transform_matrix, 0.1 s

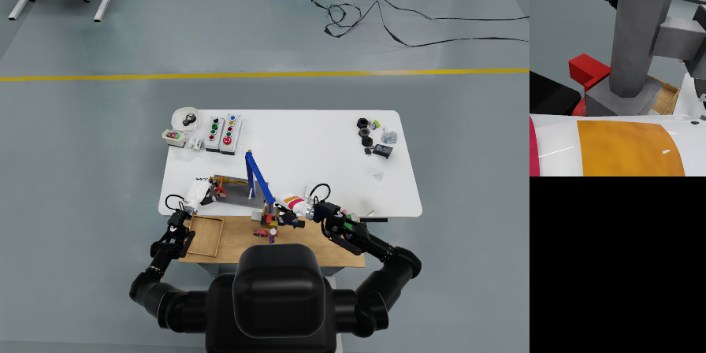R 325 -4 221, -38 82 -43, 88 46 10, 20, tips -70 114 181, -80 164 200, -69 120 144, -87 119 134, -108 124 126. L 476 221 87, 21 -78 -59, 97 9 22, 25, tips -1 142 170, 5 192 183, 17 144 132, 32 153 122, 53 161 116. Camera -15 8 1237, 44 1 -90, 1 -100 -1
right matrix: -0.282 0.882 -0.378 0.325 0.339 0.460 0.821 -0.004 0.897 0.104 -0.429 0.221; gripper: 0.020; thumb: -0.070 0.114 0.181; index: -0.080 0.164 0.200; middle: -0.069 0.120 0.144; ring: -0.087 0.119 0.134; little: -0.108 0.124 0.126
left matrix: 0.117 0.971 0.208 0.476 0.618 0.093 -0.781 0.221 -0.777 0.220 -0.589 0.087; gripper: 0.025; thumb: -0.001 0.142 0.170; index: 0.005 0.192 0.183; middle: 0.017 0.144 0.132; ring: 0.032 0.153 0.122; little: 0.053 0.161 0.116

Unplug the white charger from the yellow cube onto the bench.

right gripper: 0.003
left matrix: 0.115 0.971 0.208 0.473 0.619 0.093 -0.780 0.227 -0.777 0.218 -0.591 0.090; gripper: 0.031; thumb: -0.001 0.143 0.170; index: 0.005 0.191 0.183
